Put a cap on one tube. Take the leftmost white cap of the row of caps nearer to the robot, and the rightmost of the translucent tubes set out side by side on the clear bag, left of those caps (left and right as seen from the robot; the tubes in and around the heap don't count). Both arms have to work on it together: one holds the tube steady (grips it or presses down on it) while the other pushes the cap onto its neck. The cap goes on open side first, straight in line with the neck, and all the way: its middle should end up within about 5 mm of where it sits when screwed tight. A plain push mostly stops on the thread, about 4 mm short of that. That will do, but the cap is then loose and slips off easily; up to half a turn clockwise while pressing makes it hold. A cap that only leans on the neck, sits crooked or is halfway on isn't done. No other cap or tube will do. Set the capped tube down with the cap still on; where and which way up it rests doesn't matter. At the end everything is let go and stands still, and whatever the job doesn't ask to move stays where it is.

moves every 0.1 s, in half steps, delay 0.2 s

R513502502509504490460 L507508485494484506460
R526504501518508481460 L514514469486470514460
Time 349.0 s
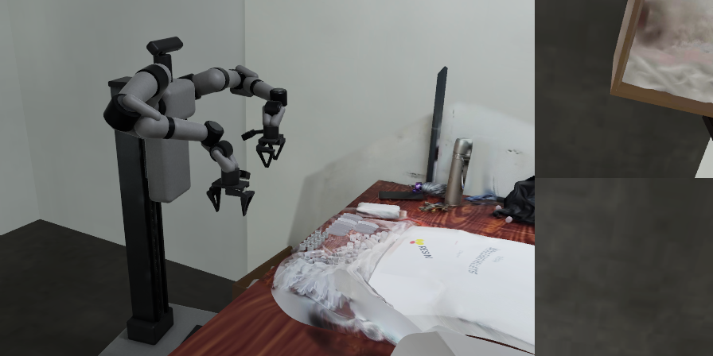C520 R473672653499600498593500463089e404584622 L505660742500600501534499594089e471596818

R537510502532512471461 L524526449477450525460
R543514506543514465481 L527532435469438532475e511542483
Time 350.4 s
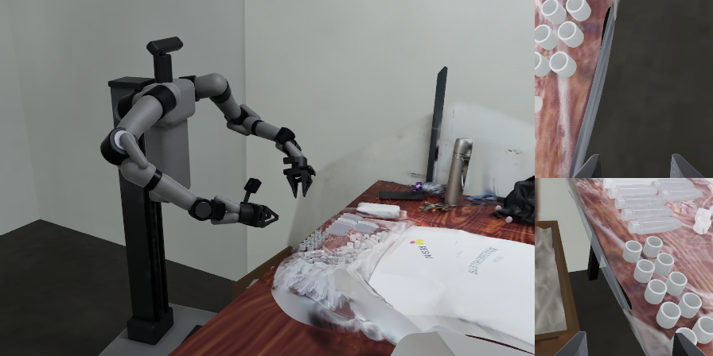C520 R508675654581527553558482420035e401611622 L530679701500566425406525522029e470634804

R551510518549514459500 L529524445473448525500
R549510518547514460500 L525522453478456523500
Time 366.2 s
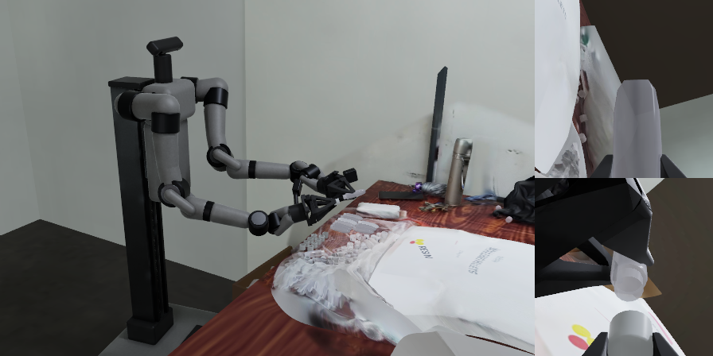C520 R555663656596475509486424437017e428658664 L570658658561493421475404489018e460649724

hold
hold
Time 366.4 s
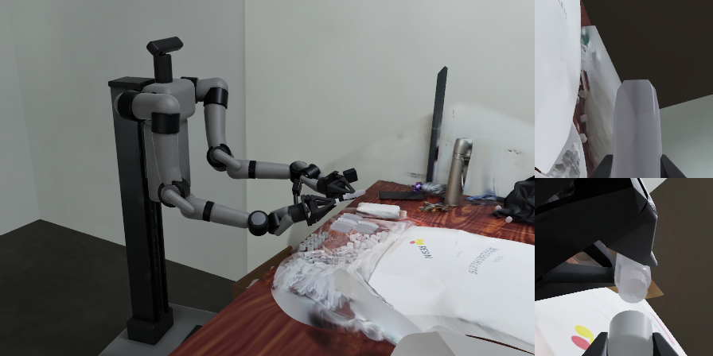C520 R554664656596475510487424436017e428658664 L570658658561493421475404489018e460649724

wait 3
R504490505
R507480512
R512484510
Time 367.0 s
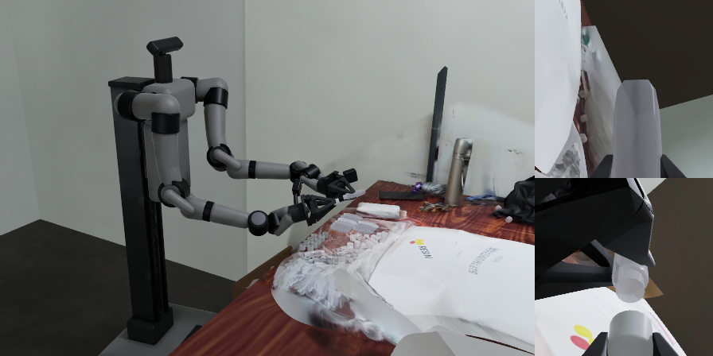C520 R554663656596475510487424436017e428658664 L570658658561493421475404489018e460649724

R513496508e515506529
R515502505e516504532
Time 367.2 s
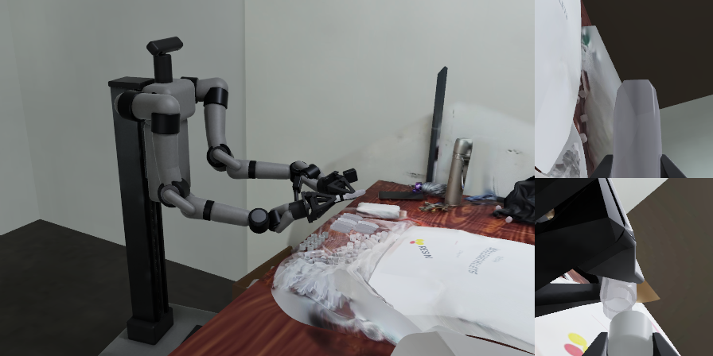C520 R555660657596474510486424437017e428658665 L570659658561493421475404489018e460649724

R513498502
R513498506
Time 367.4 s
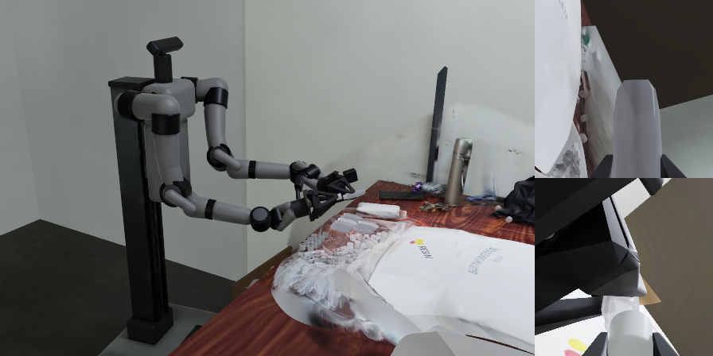C520 R556660658596475510486423437018e429658667 L570659658561493421475404489018e460649724

R513496502
R511492500
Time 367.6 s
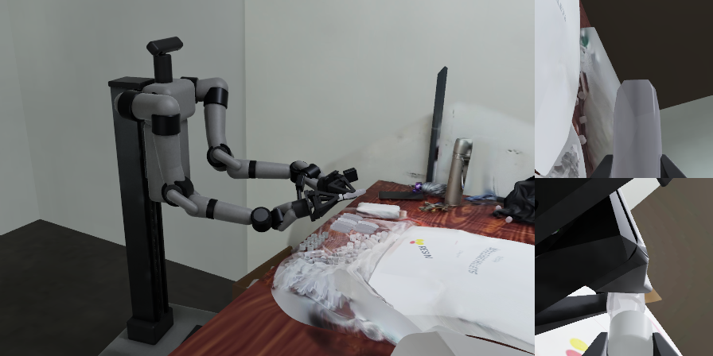C520 R557661658596475509486424436018e430659669 L570658658561493421475404489018e460649724

R506492500e509500512
R503494501e505502513
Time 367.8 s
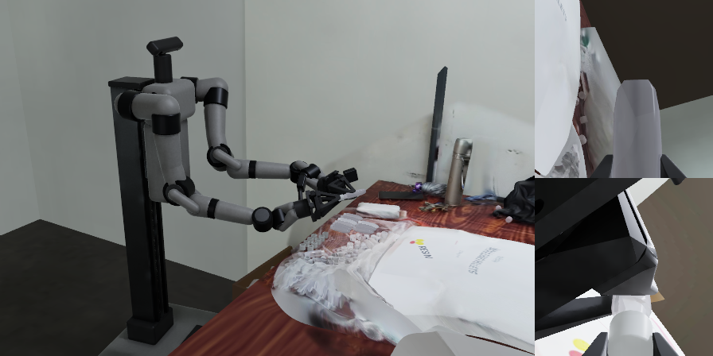C520 R558661658596475510487424436018e431658669 L570658658561493421475404489018e460649724

hold
hold
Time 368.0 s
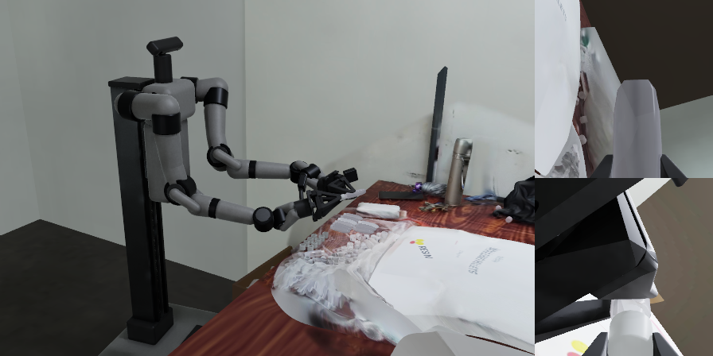C520 R559661658596475510487424437018e432658670 L570658658561493421475404489018e460649724

hold
hold
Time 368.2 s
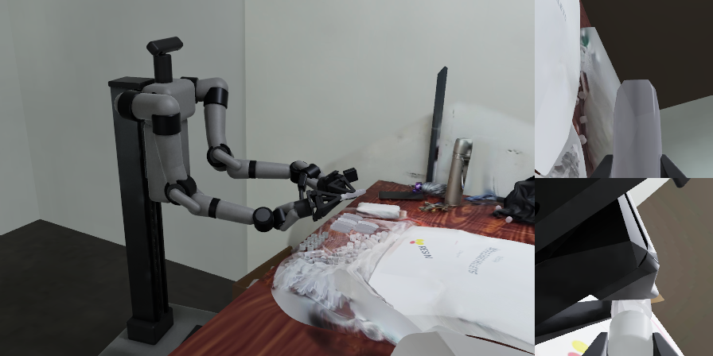C520 R559661658596475510487424436018e432658671 L570658658561493421475404489018e460649724

R504496499
R513494500
R518494502
R520488503
R518492502e521494518
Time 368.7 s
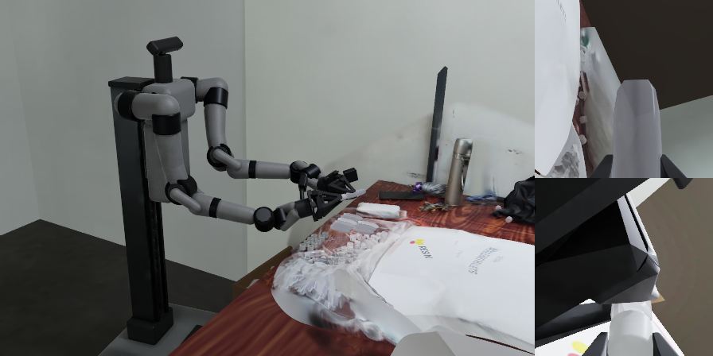C520 R560660658596475510487424436018e433658671 L570658658561493421475404489018e460649724

R515492501544488503490e516500532
R511494500589478510490 L494504496
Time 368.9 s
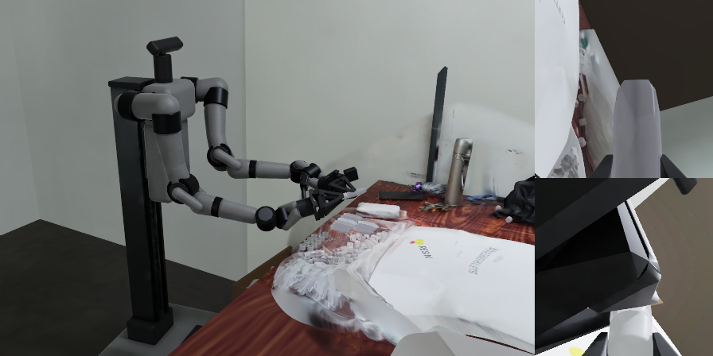C520 R561660659596474509486424436018e434657671 L570657658562493422475404489018e460649724

R506500500605474513490 L489508493
R504506501605472515490 L489508493
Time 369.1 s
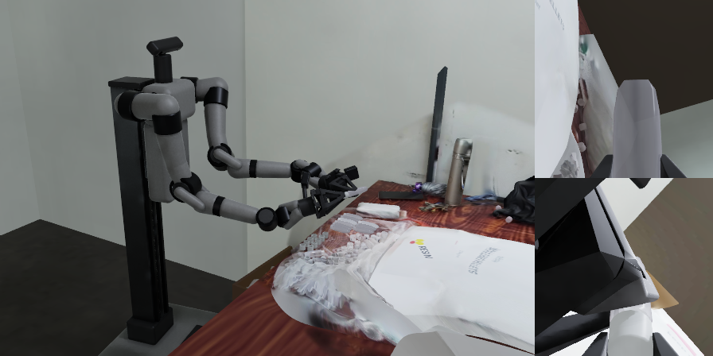C520 R562659659596474511492439421018e435658675 L571657659563492422474404488018e461648724

R506506498607472514490 L489508493
R504506499605472515490e490508531 L489508493
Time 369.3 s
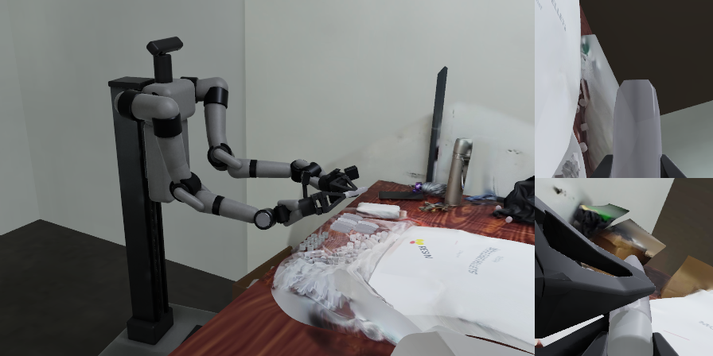C520 R562659659596474510503473404018e434659680 L572657659563493422474404488018e461648724

R504502501605472513490e496504525 L489508493
R503502501605472513490 L488508491
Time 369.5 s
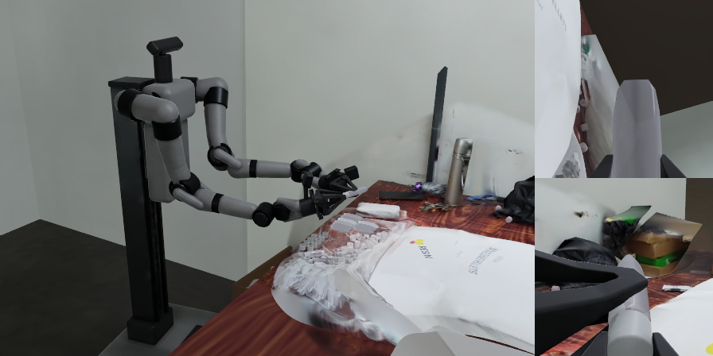C520 R562659659596474511514511402018e433661684 L572657659563493422474404488018e461648724

R502500499607474512490 L489508493
R503500501605474513490 L491504493
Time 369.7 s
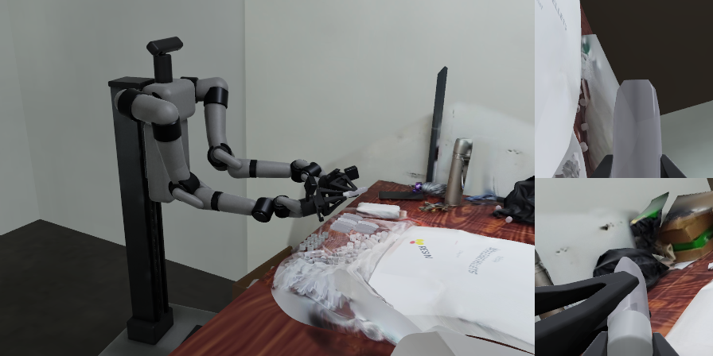C520 R562659659596475511522548415018e433661687 L571657659563493422475404488018e461648724

R507500502604472511490 L493502492
R507498502604472511490 L494502494
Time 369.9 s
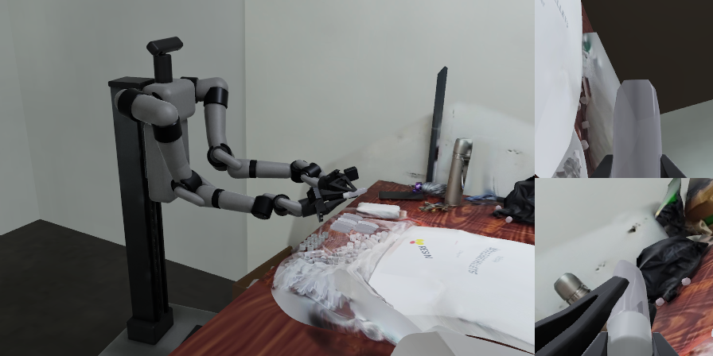C520 R562660659596475511526577442018e435660690 L571657659562493422475404488018e461649724

R510494503604472511490 L494500496
R512492504604472511490e562452505 L496498495
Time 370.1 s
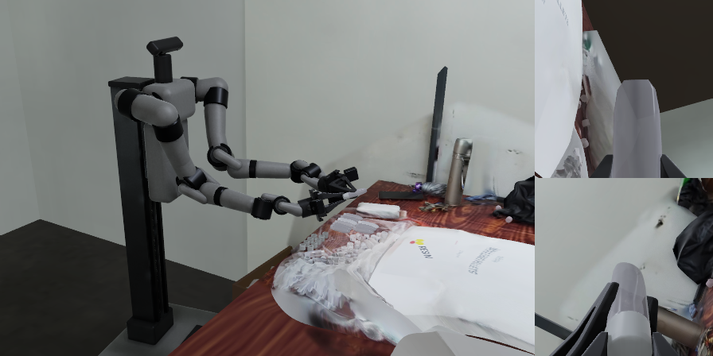C520 R562660659596475511527594478018e439657693 L571658658562494422475404488018e461649724

R513490506604472511490e561444497 L497498497
R500500500500500500490 L494498496
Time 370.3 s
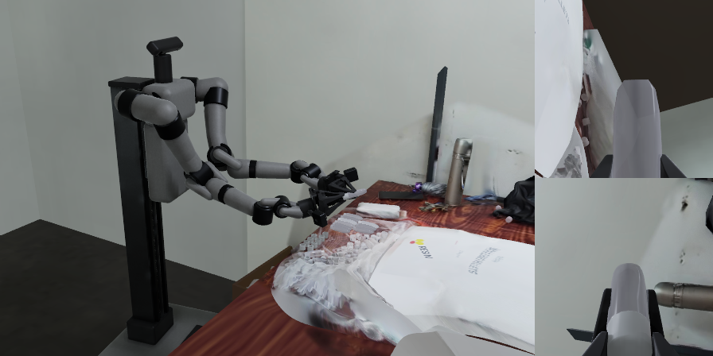C520 R562660659596474511524595519018e445653694 L571658658562494422475404488018e460649724

R500500500500500500490 L496494495
R493508498522494503490 L491502493
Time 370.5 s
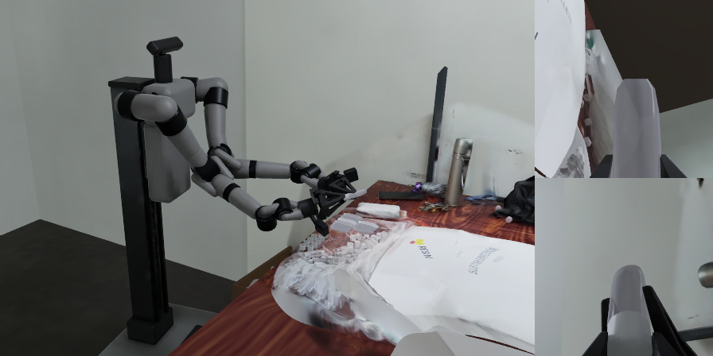C520 R562660659596474510519588543018e450650694 L571658659562494422475404488018e460649724

R501504502516496503490 L497500499
R505496507 L503490503
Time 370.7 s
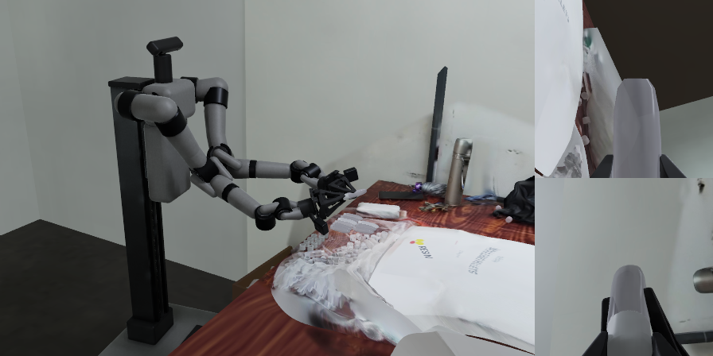C520 R561661658596474510519588544018e449650694 L570659658561494421476404488018e460649724

R504496505 L503490501
R505498507 L503492501
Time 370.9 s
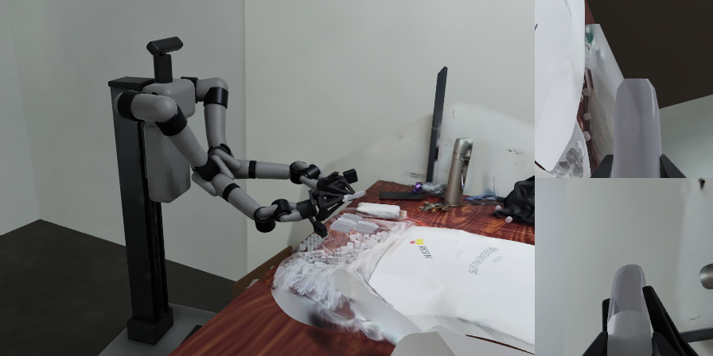C520 R561661658596474510518586547018e450649694 L570659657561495421476404488018e460649724

R505500507 L503492501
R505500507 L503492501
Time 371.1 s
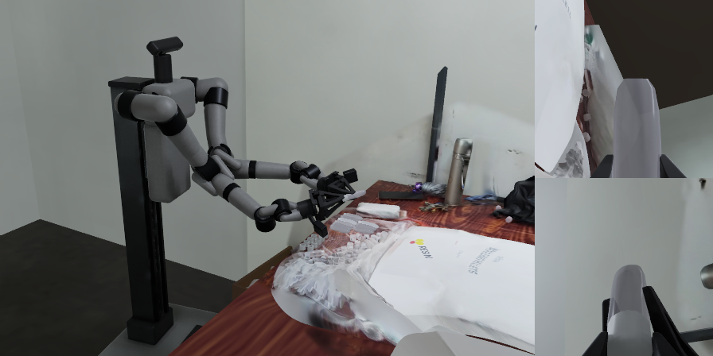C520 R561661658596474510518586547018e450649695 L570659658561494421476404488018e460649724

R495502504 L503492501
R484504504 L503492501
R487504505 L503494503
R493506509e489512498 L506496506
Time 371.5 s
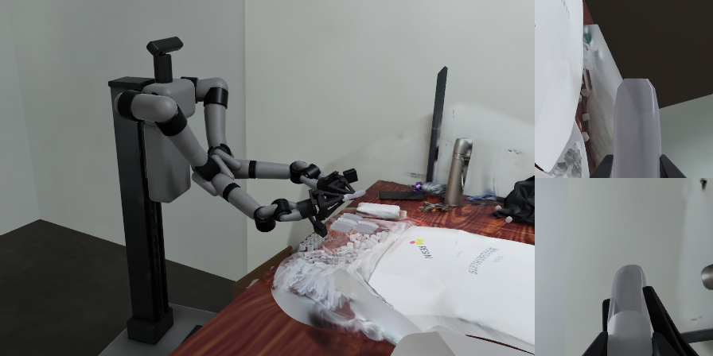C520 R561661657596474509519586547018e450649695 L569659657561494421476404489018e460649724

R498504511e490510495 L507496508
R498502511 L509494507
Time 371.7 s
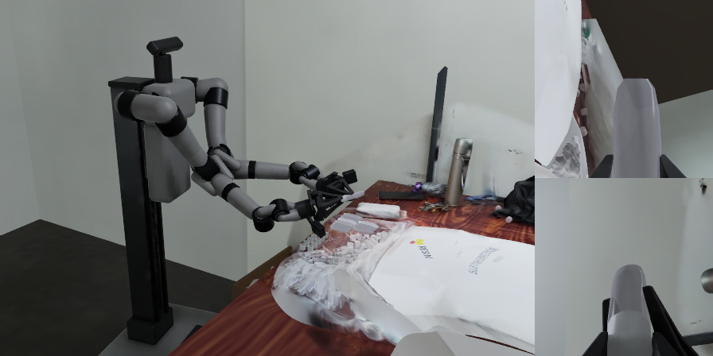C520 R560661657596475508519586547018e449649696 L568659656560494420476404489018e460649724

R498502511 L509494507
R498502511 L509494507
